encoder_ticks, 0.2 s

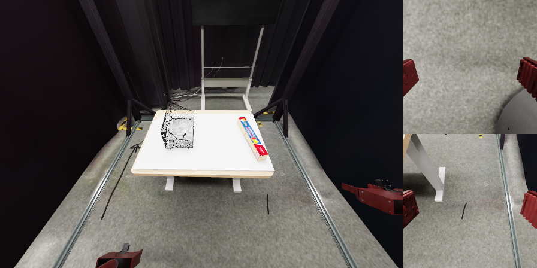R joints 108 -50 -52 -115 53 75 -7, 517 -609 131, 68 -3 -73, -4 -100 0, 92. L joints 74 90 -78 -82 8 46 -16, 356 398 -299, 31 -1 -95, 1 -100 2, 92. Base. Camera 289 1 673, 70 1 -71, 0 -100 -2
3281,1480,1462,737,2654,2900,1965,92,2893,3070,1156,1114,2145,2569,1866,92,0,0,2048

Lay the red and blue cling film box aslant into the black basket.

3281,1480,1462,737,2654,2900,1965,92,2893,3070,1156,1114,2145,2569,1866,92,9,4,2052
